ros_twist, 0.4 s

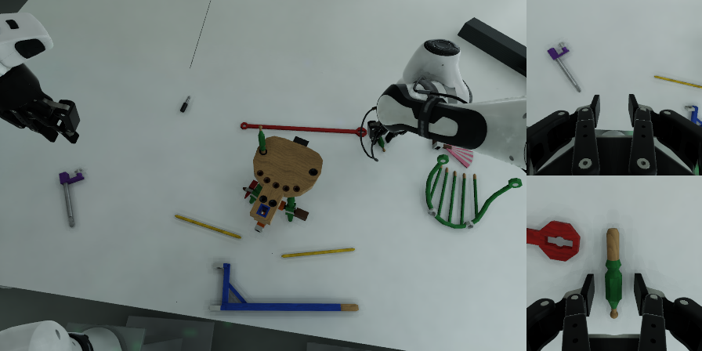R 689 -294 13, 1 -1 -100, 27 -96 1, 43. L 390 418 312, 0 0 -100, 5 -100 0, 38. Camera 140 8 756, 45 5 -89, 14 -99 1

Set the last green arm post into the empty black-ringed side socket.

right_twist: {linear: {x: 0.000, y: 0.001, z: 0.000}, angular: {x: 0.00, y: 0.00, z: 0.02}}
right_gripper: {position: 0.002}
left_twist: {linear: {x: 0.000, y: 0.000, z: 0.000}, angular: {x: 0.00, y: 0.00, z: 0.00}}
left_gripper: {position: 0.037}
